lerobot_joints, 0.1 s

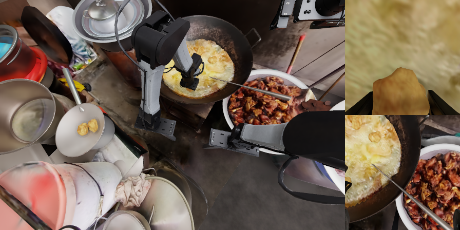R joints -7 79 97 -78 -7 -12, 304 -209 542, 50 6 -87, 11 -99 0, 98. L joints -22 120 47 -5 1 -10, 309 61 140, 20 -10 -98, -22 -97 6, 49. Camera -84 4 798, 26 19 -95, 24 -96 -12
{"right_j1.pos": -7.2, "right_j2.pos": 78.9, "right_j3.pos": 96.6, "right_j4.pos": -78.2, "right_j5.pos": -6.8, "right_j6.pos": -11.7, "right_grip.pos": 100, "left_j1.pos": -22.5, "left_j2.pos": 119.9, "left_j3.pos": 47.4, "left_j4.pos": -4.9, "left_j5.pos": 1.0, "left_j6.pos": -10.2, "left_grip.pos": 50}

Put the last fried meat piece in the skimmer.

{"right_j1.pos": -7.2, "right_j2.pos": 78.9, "right_j3.pos": 96.6, "right_j4.pos": -78.2, "right_j5.pos": -6.8, "right_j6.pos": -11.7, "right_grip.pos": 100, "left_j1.pos": -22.5, "left_j2.pos": 118.8, "left_j3.pos": 47.2, "left_j4.pos": -6.5, "left_j5.pos": 1.5, "left_j6.pos": -10.4, "left_grip.pos": 46}
